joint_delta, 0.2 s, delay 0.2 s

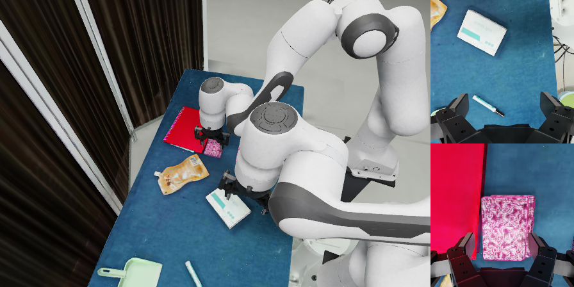R joints 11 29 8 -120 -9 149 62, 554 -66 34, 1 -1 -100, -99 -15 -1, 66. L joints -1 -41 -1 -153 0 114 45, 337 242 313, 3 1 -100, -100 3 -3, 85. Camera 305 536 975, 21 -53 -82, -93 -37 1

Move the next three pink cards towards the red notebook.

R492498509494512501489500
